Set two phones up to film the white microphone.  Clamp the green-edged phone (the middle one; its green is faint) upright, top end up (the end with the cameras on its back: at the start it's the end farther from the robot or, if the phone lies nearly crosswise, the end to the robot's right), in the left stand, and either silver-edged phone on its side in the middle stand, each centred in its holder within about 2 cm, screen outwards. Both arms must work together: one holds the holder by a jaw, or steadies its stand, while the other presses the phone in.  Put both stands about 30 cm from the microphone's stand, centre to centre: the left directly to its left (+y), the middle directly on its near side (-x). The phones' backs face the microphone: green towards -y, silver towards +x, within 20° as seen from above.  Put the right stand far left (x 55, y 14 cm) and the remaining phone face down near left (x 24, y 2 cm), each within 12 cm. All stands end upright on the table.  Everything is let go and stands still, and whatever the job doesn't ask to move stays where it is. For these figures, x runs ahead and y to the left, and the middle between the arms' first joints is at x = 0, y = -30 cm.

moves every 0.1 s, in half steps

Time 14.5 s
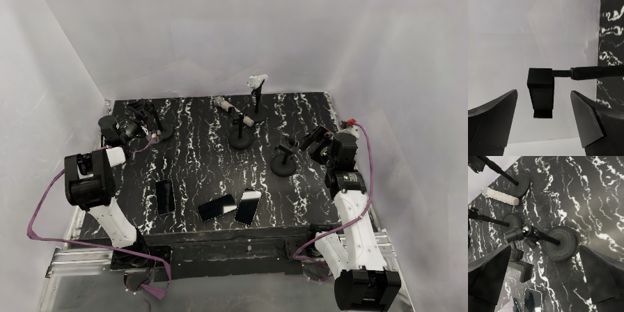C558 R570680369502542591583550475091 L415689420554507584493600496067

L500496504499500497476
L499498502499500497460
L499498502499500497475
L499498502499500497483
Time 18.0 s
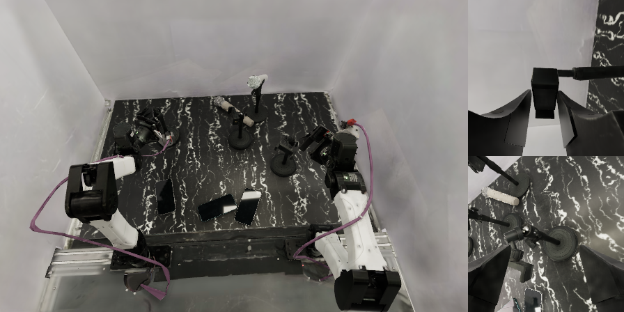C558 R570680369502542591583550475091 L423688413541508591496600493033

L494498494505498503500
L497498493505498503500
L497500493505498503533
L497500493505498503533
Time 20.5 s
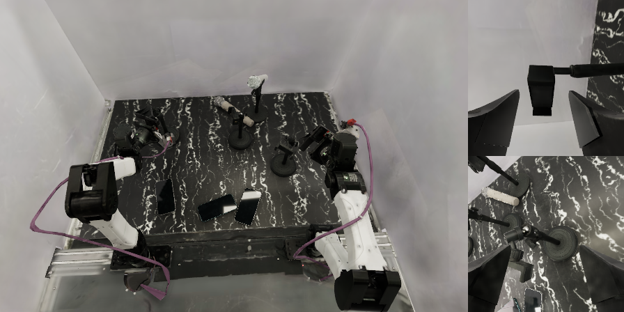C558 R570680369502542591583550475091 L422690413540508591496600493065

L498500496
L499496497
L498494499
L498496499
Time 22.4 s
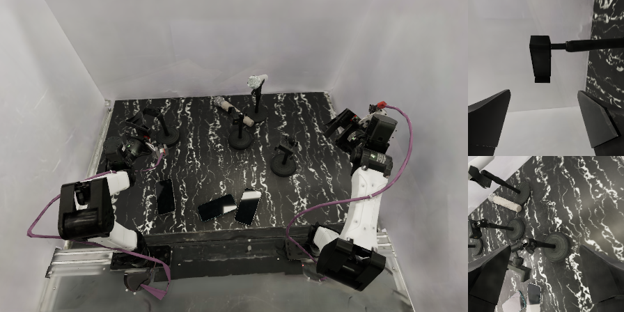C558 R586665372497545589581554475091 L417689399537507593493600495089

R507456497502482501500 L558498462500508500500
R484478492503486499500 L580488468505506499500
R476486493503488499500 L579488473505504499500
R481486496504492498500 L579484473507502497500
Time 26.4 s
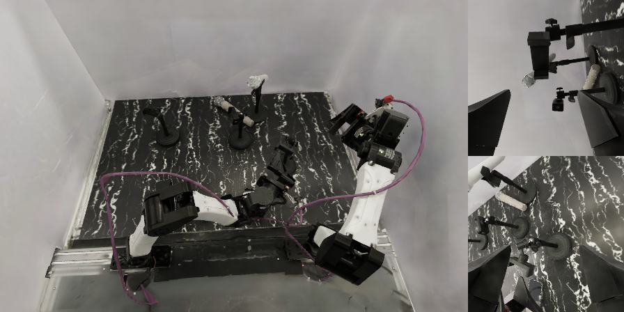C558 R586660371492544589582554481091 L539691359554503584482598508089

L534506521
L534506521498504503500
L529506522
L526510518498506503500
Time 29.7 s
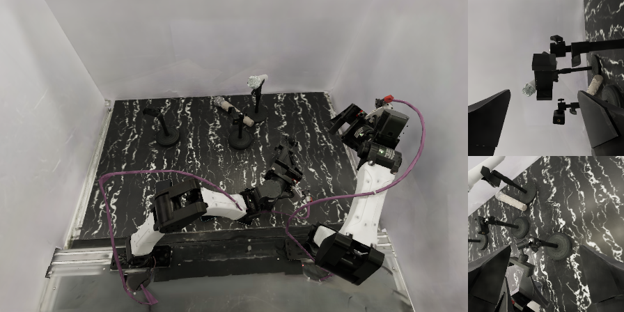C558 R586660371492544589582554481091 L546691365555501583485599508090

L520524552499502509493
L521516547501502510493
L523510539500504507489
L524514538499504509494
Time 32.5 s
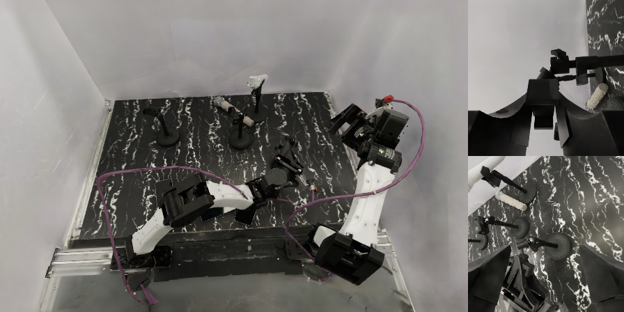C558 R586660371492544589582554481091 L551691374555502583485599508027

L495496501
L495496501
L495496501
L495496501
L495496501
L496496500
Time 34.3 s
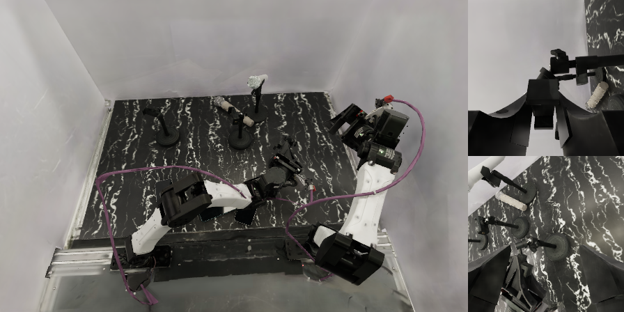C558 R586660371492544589582554481091 L550690375555504583483598507027

L480410507505502484490
L472390504510498476490
L467368501513494466490
L458346496518490459490
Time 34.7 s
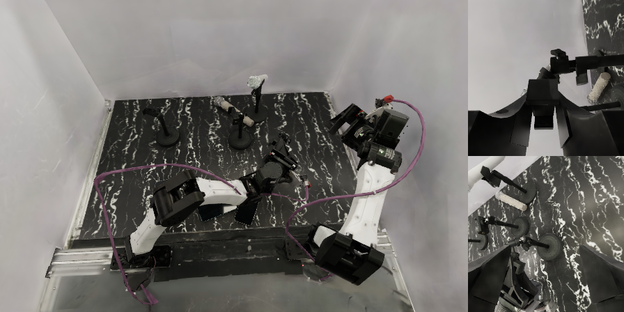C558 R586660371492544589582554481091 L545688377553507584479598505027

L466350494518492459490
L470358496518492459490
L452374494518488459490
L430390493516484458490
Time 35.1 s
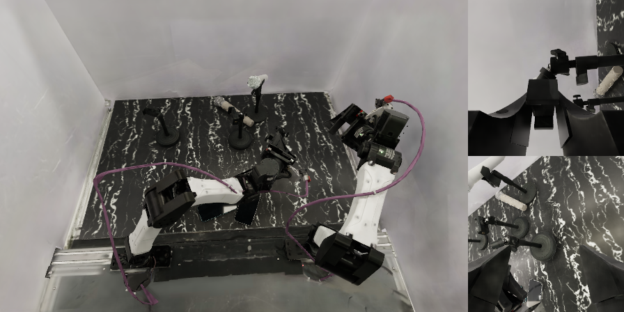C558 R586660371492544589582554481091 L540680377550503587483598506027

L427398493515482460490
L414398495515478460490
L409398497516474458490
L398404490516472458490
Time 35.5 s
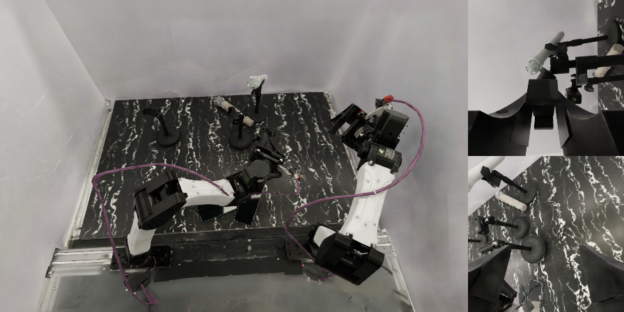C558 R586660371492544589582554481091 L528680376541503591481598505027

L393412492515470460490
L395420493514470462490
L395426493513470463490
L421428495513476463490
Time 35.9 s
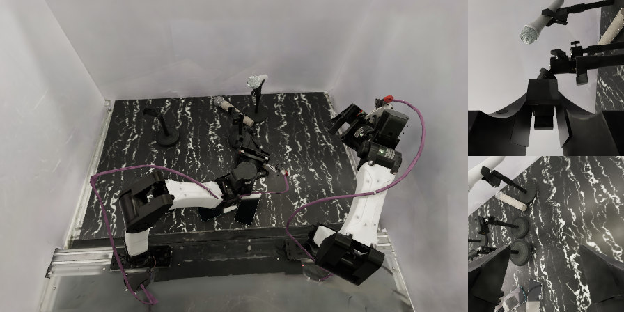C558 R586660371492544589582554481091 L512678376527502596481598503027

L422434493513476463490
L420438494513476466490
L407446491512474468490
L422448493511476469490
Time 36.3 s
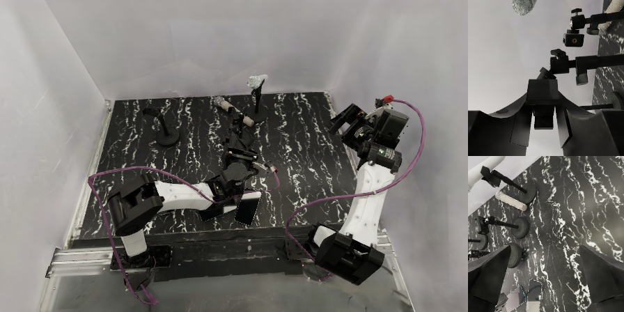C558 R586660371492544589582554481091 L499678375515502599482598501027

L421448495512474468490
L421450495514476469490
L412458491513476471490
L427458493512480472490
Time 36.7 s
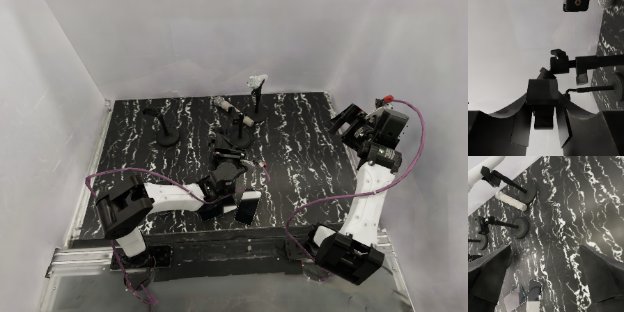C558 R586660371492544589582554481091 L486677375503501600483599500027

L423458496512478472490
L425460497514480473490
L417466494513480475490
L435468496512484477490
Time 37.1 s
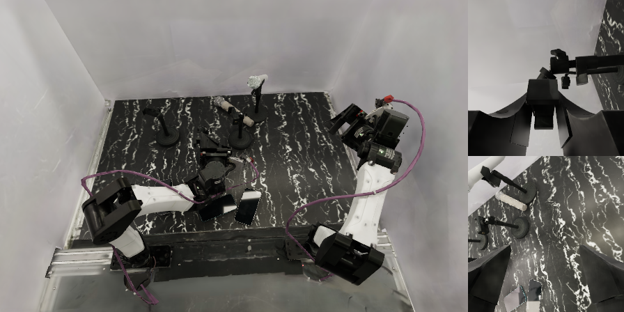C558 R586660371492544589582554481091 L473677374492500600484599498027

L433466499512484479490
L434466500512488479490
L429472502513490482490
L421472506511492486490
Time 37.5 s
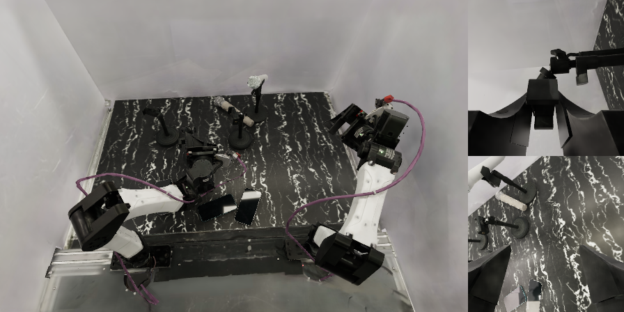C558 R586660371492544589582554481091 L460676374482500598485599498027

L423472512512496488490
L439472512511500490490
L442474514510502495490
L444476515508504498490
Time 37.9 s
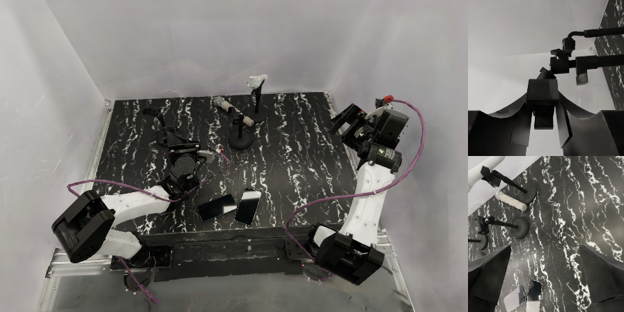C558 R586660371492544589582554481091 L445675374475499597487599498027

L446478516508506502490
L440472518509506501490
L439466520512508500490
L448462520515510498490
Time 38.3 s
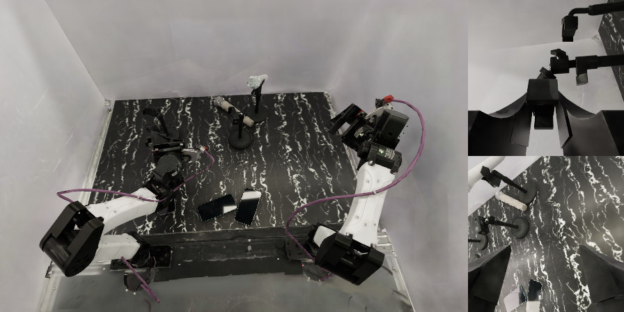C558 R586660371492544589582554481091 L430675375471499596484599496027

R479520488490500501500 L454460522515512498490
R461538476479498499500 L461458523517516499490
R442558465471500499500 L463454527519518500490
R451556466471502499500 L477454523520518498490
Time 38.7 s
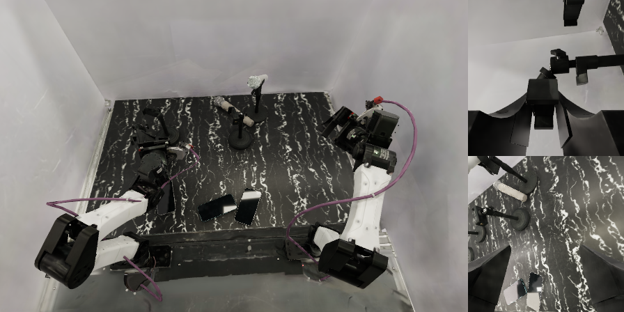C558 R578664369488550586583552481091 L418675377470499595483598496027

R454562463467504497500 L474448524522520499490
R457566463464506494500 L470442526522522502490
R454568463464506494500 L465436528524524503490
R451574461460506492500 L458430531527524505490
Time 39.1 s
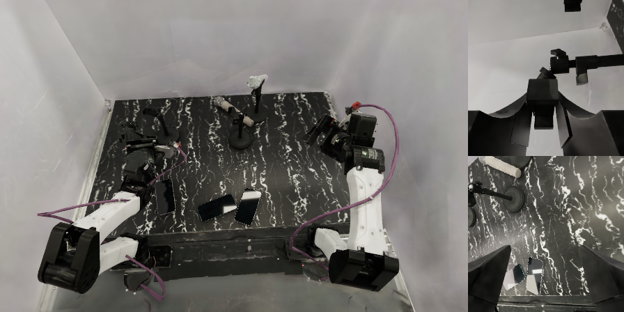C558 R569672364487562577586546477091 L408674379472499596482598496027

R455576462459508491500 L464426537528528508490
R456576464460508490500 L473424542530532509490
R458582465458510489500 L478416540531532511490
R458586465456510488500 L481406543534532513490
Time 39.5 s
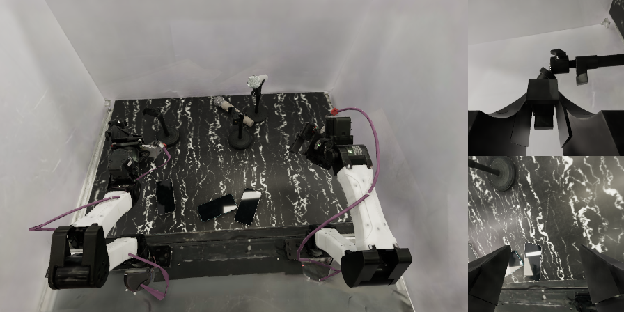C558 R559681359487575565588538473091 L397676382477500597481598495027

R458582465456510488500 L485390540540532515490
R457578463457510486500 L481380540542532516490
R456574460460510485500 L478368540544530520490
R459568459463510485500 L479362539546530521490
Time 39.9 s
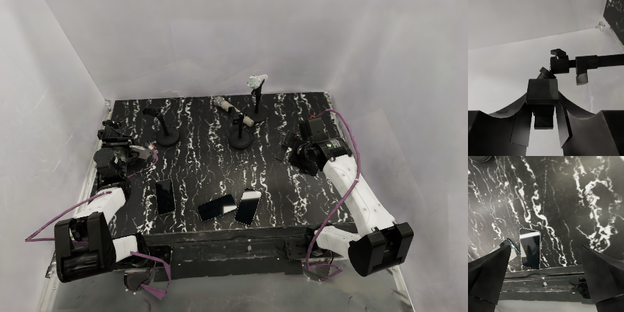C558 R549691355489586550591529470091 L389678384484503599481598494027

R455564462464510486500 L474364540544530524490
R451560466465510484500 L471370541541530525490
R455552470469508486500 L475376538540528526490
R451546468469506489500 L478386540538526525490
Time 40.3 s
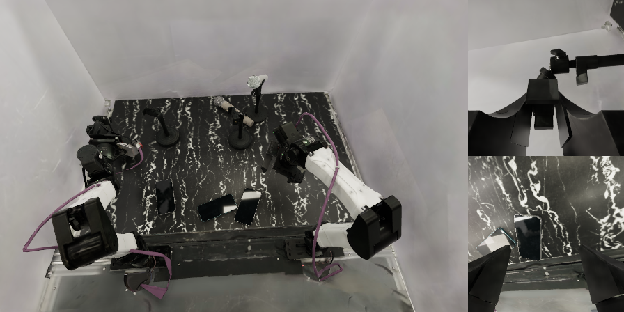C558 R539701349493594534593518468091 L380677388490502599481598496027

R450536470472506492500 L484396542537526527490
R440534468470504496500 L482404545536524526490
R452522476476504497500 L491400539536520526490
R451528473474504496500 L490414543537518524490
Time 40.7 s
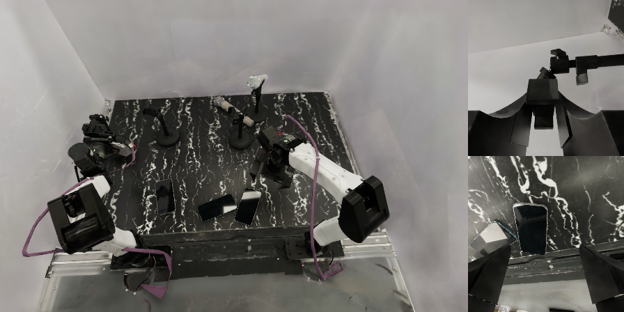C558 R531708345495598521594512467091 L375680392495503600481598496027

R450534467471504494500 L489428549535516523490
R442538465469502493500 L485440556533514522490
R435548468469502493500 L480458556530512520490
R436548475473502495500 L481464554528510519490
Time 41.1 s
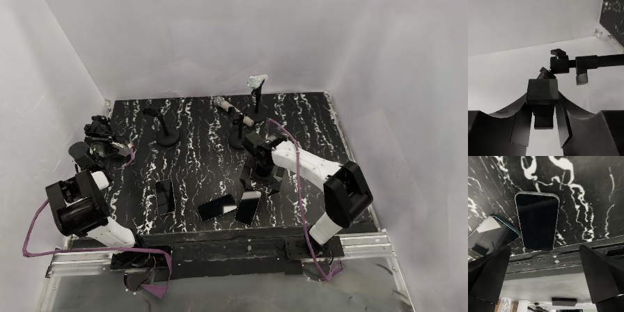C558 R523716341498600507594504468091 L372688397498506600483598494027

R443538482480504498500 L488454551531510519490
R462534489487504499500 L494452541527508516490
R480526490492506498500 L501466529521508512490
R492522493495506497500 L505478522515508509490
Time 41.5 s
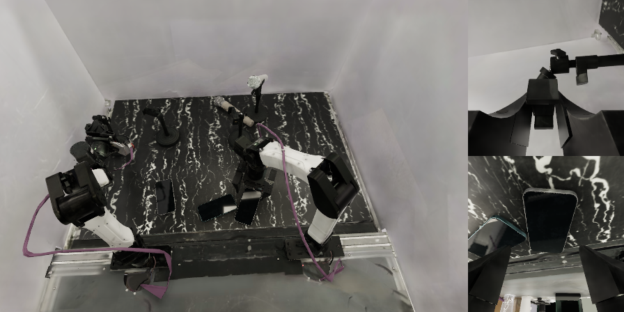C558 R517721340498600502594503467091 L370690400499504600482598496027

R500524488493504496500 L505488522512508507490
R505528484492502493500 L505498519509508505490
R510530480491502492500 L505504519507508504490
R510526480491502492500 L505510519505506503490
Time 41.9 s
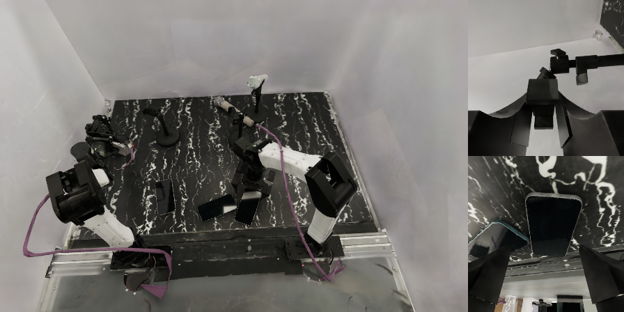C558 R516723340497600501594503467091 L370690400499503600481598497027

R509520482492502493500 L505510519503506502490
R511510486495502492500 L508508519503506499490
R515504490496502491500 L508506519504506498490
R519500492496500491500 L509506520502504497490
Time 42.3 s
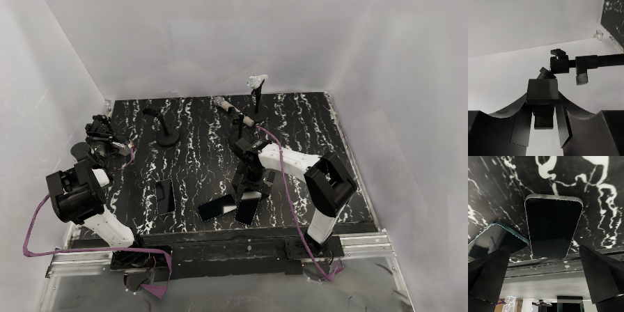C558 R516724340497600501594503467091 L370691400499502600481598498027

R520498493497500489500 L509506520
R520498493497500489500 L508506519
R519498495499502490500 L508506519
R519498495499502490500 L508506519
R519498495499500490500 L507504516
R519498495499500490500 L509504517
R519498495499502490500 L509504517
R519498495499502490500 L509506517
R519498495499502490500 L509504517
R519498495499500490500 L509504517
R519498495499500490500 L509506517
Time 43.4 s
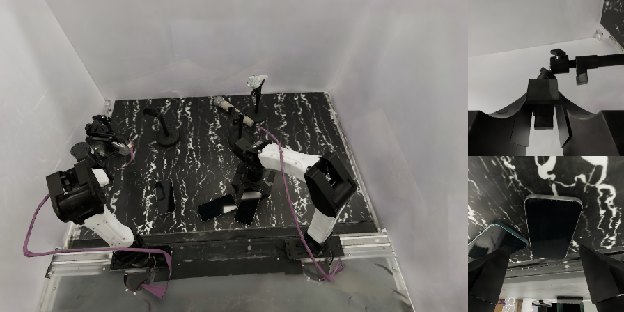C558 R516724340497600502594503467091 L370691400499502600481598498027

R517498494498500492500 L509504517
R516498493498500492500 L509506517
R516498493498500492500 L509504517
R516496493498500492500 L509506517
R516498493498500492500 L509506517
R515498495498500492500 L509506517
R515498495498500492500 L509504517
R515496495498500492500 L509504517
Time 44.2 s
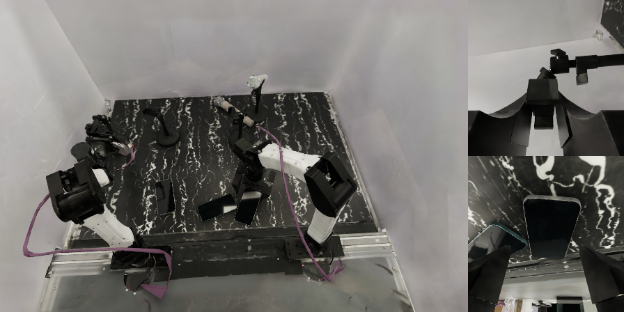C558 R517724340498600502594503467091 L370691400499502600481598498027

R515498495498500492500 L509504517
R515496495497500493500 L507504516
R515496495497500493500 L507504516
R515498495497500493500 L507504516
R514496497497500493500 L507504516
R512498496497500493500 L507504516
R513498494497500493500 L507504516
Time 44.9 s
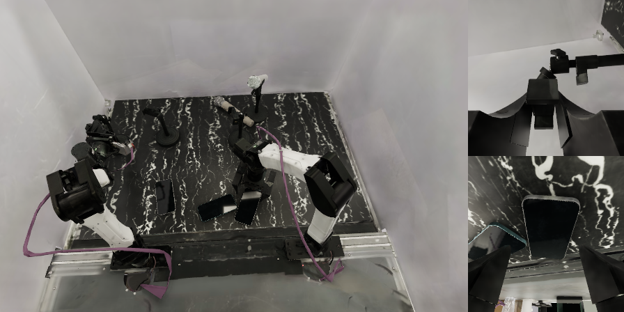C558 R517724340498600501594502467091 L370691401499502600481598498027

R513496494499500495500 L507504516
R512496496499500495500 L506504513
R513498494497500493500 L507504509
R513498494497500493500 L507502509
R513498494497500493500 L507502509
R512496496499500495500 L505504508
R512496496499500495500 L507502509
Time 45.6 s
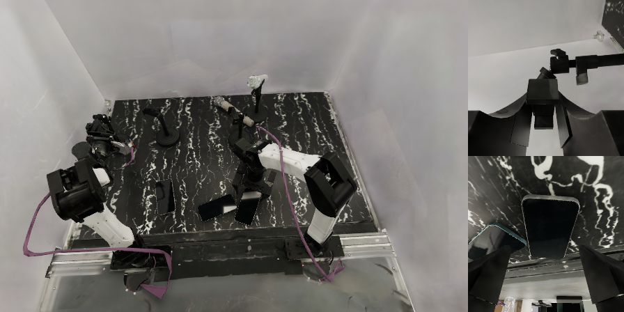C558 R517724340498600501594502467091 L370691401499501600482598499027

R512498496499500495500 L507502509
R511498497499500495500 L505502508
R511498497 L507504509
R511498497 L507504509
R511498497 L507504509
R511498497 L507504509
R511498497 L507504509
R511498497 L505502508
R511498497 L504502505
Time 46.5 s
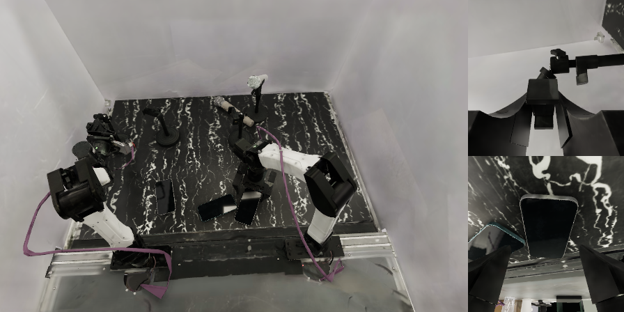C558 R518724340499600501594501467091 L370691402500501600482598499027

R508498498 L503502502
R507498500 L503502502
R503496502
R501498503 L502502501
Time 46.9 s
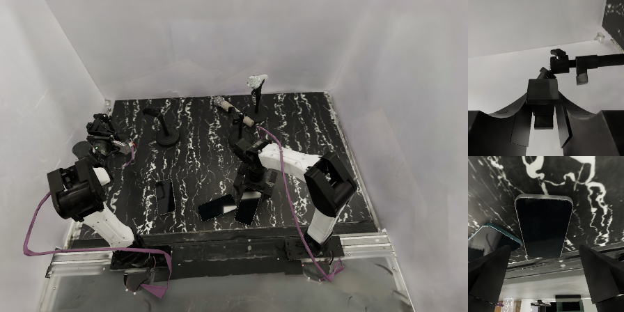C558 R519724339501600500594499466091 L370691402500501600482598499027

R499498502
hold
R499498502
R500520507 L502502501498502499514
R500546512501502498500 L500500500500500500505
R500558512 L500500500500500500535
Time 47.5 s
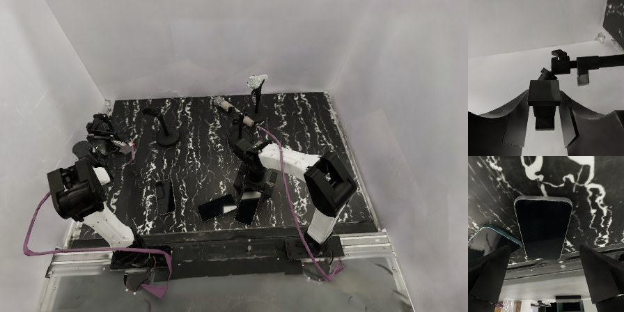C558 R519726340501600500594499466091 L370690403500501600481598499037

R499566509 L497500498500498500527
R497542505 L497498482502500501540
R490516505503498502500 L499492467502502504527
R491506504 L500494446501502503524
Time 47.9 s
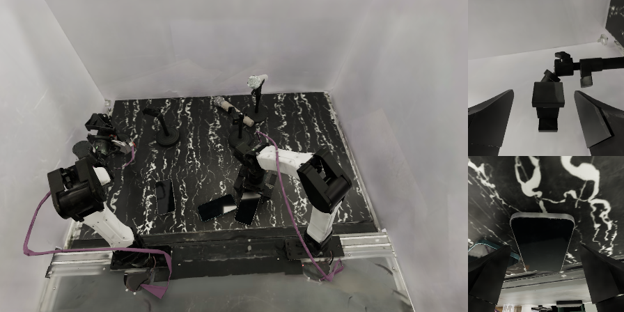C558 R519731340502600500594498466091 L371690402501500600481598501084

R492504502 L500500430499500502510
R493506503 L496496432
R495504501 L497488440
R493504503 L500492449
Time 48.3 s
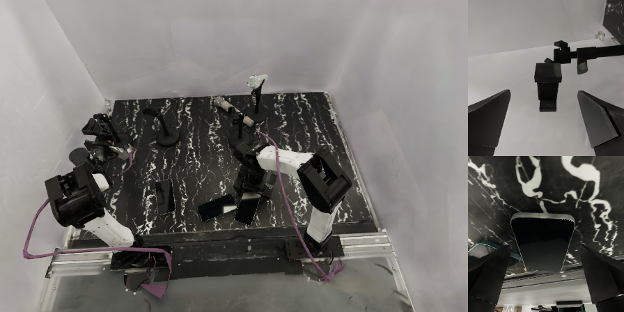C558 R519731340502600500594498466091 L371689395502499600481598501090

R495504501 L501500447
R495504501 L499500451
R495504501 L499500455
R493504500 L499500460
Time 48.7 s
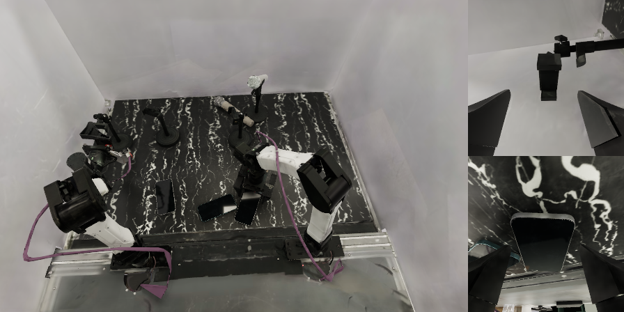C558 R519731340502600500594498466091 L371689391502499600481598501090

R495504501 L500502465
R496506500 L498508473497498501500
R496506500 L497514482495498497500
R497506498 L496516484495496497500
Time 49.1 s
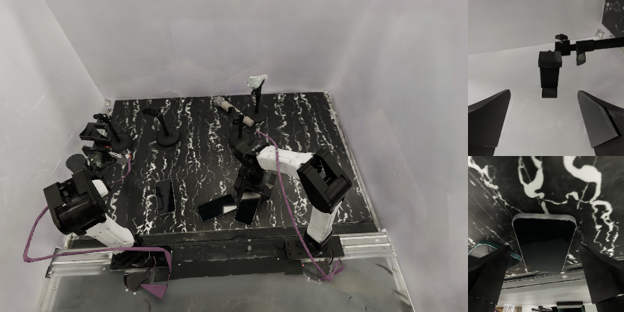C558 R519731341502600501594499466091 L371689390502499600481598501090

R498506496 L494514483495496497500
R498506496 L494514483495496497500
R498506496 L494514483495496497500
R498506496 L494514483495496497500
R498506496 L494514483495496497500
R498506496 L496514484495496497500
R498506496 L497512486
R499506495 L499506495
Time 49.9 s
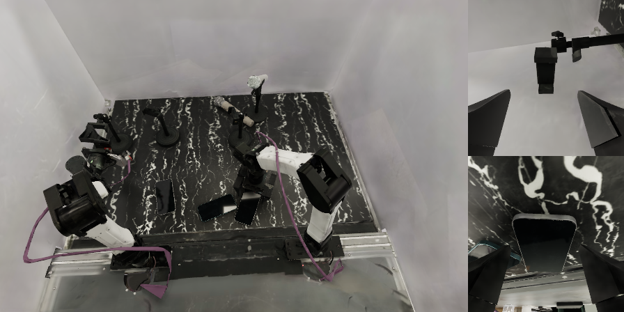C558 R519731341502600501594499466091 L371690388501500600481598500090

R499506497 L499506497
L499506497
L499504497
L499504497
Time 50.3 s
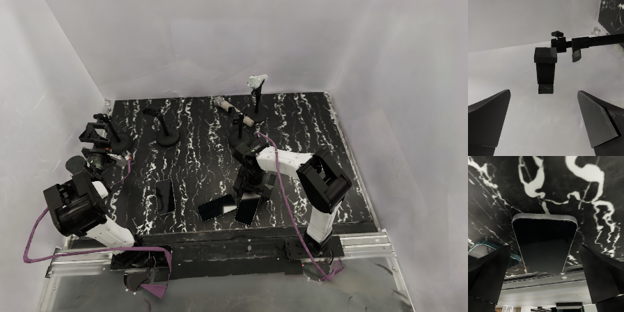C558 R519732340501600501594499466091 L371690388501500600482598500090

L499504497
L499504497
L499504497
L499504497
L499502497
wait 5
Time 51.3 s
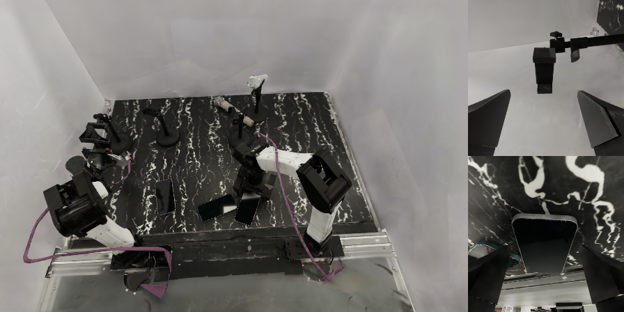C558 R519732340502600501594499466091 L371691388501501600482598499090

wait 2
R501508498
R501516498497502501500
R501522498
R500526500
R497524501
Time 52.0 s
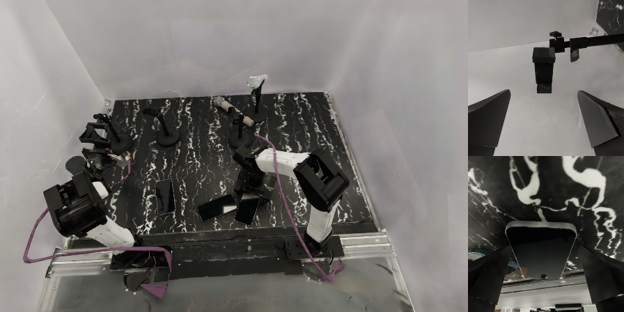C558 R519735340503600500594497466091 L371691388501501600482598499090

R496522502
R496522502
R496526502
R496526502
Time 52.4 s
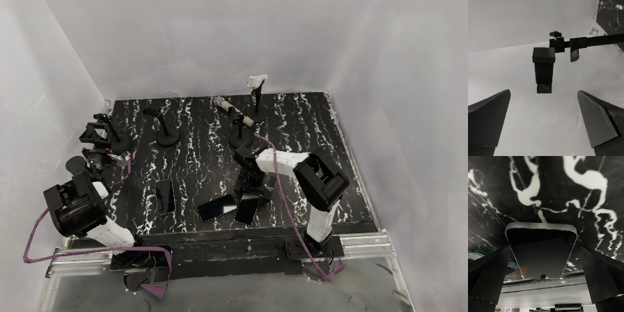C558 R519735340502600499594498467091 L371691388501501600482598499090

R496528502
R497528501
R496530502
R496524502502502501460
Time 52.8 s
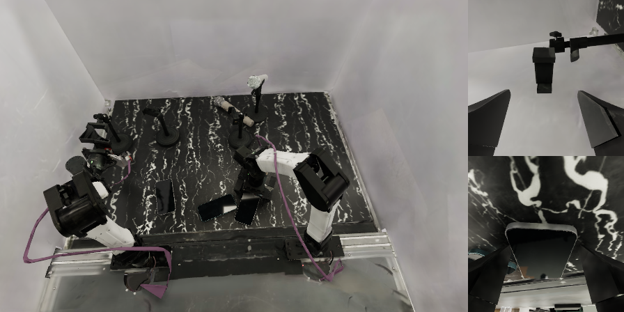C558 R519735340501600500594499467085 L371691388501501600482598499090

R495518504502502501460
R498516503501502498460
R498518503501504498460
R498518503501504498460
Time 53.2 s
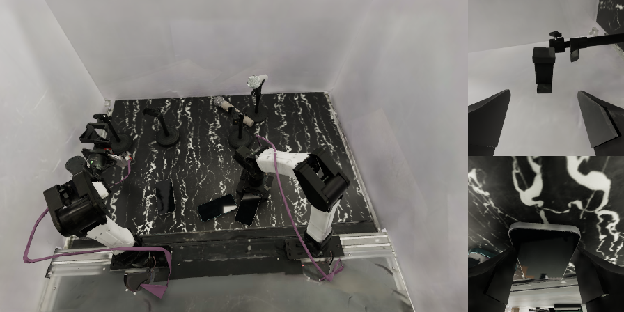C558 R519735340501600500595499467071 L371691388501501600482598499090

R498518503501504498460
R498518503
R498482503
R498446503503504499490
R498416503
R495388504
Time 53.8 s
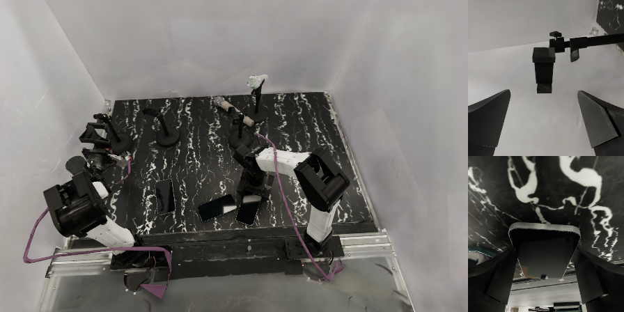C558 R520732340503600499594497467071 L371691388501501600482598499090

R490406505504504505490
R492436502504502505490
R499466495
R499476495
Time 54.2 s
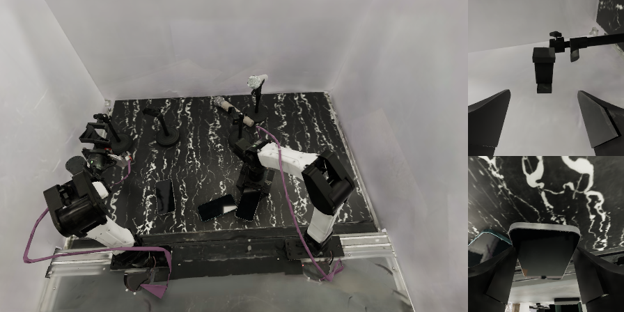C558 R519726341503600501594498467071 L371691388501501600482598499090

R495476497
R495476497
R492476498
R492476498
R492476498
R492476498
R492476498
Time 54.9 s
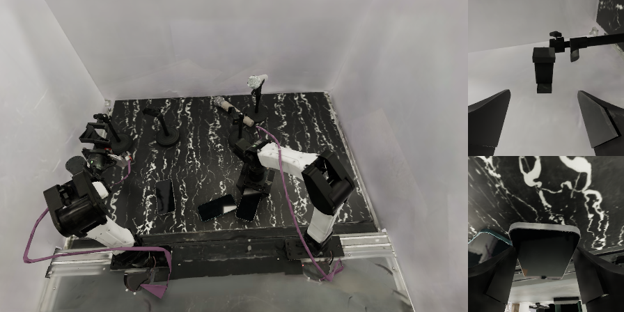C558 R520726340503600500595497467071 L371691388501501600482598499090

R491478499
R491478504501504505490
R490480505503504507490
R491486504501504505490
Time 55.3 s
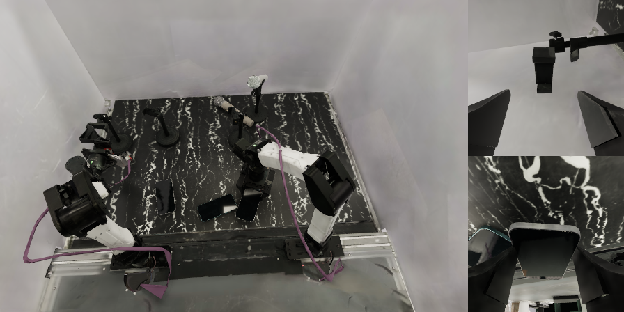C558 R520724340503600500595497468071 L371691388501501600482598499090

R492488505501504505490
R491488504501504505490
R491488504501502505490
R491488504501502505490
R491488504501502505490
R491488504501502505490
R491488504501502505490
R492490505501502505490
R493492503
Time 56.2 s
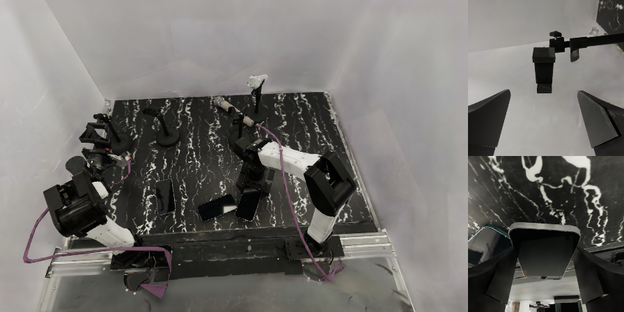C558 R519723340503600501594498467071 L371691388501501600482598499090

R496496502
hold
hold
R496490502510494506490 L530502492491510492500
R495478504519484511490 L560506485483518485500
